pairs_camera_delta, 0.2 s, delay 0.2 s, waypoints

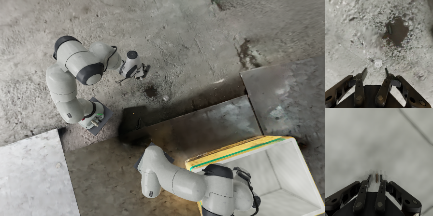R 515 571 1128, -1 16 99, -51 85 -14, 31. L -192 -295 1257, 0 15 99, -44 89 -14, 60. Camera 1274, 0 -16 -99

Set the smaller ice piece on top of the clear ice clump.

R: position x=-1 y=-5 z=-33 rotation rx=-0.2 ry=+0.2 rz=+0.0 grip=-1 | L: position x=+1 y=+6 z=+18 rotation rx=+0.0 ry=+0.9 rz=+5.8 grip=-1
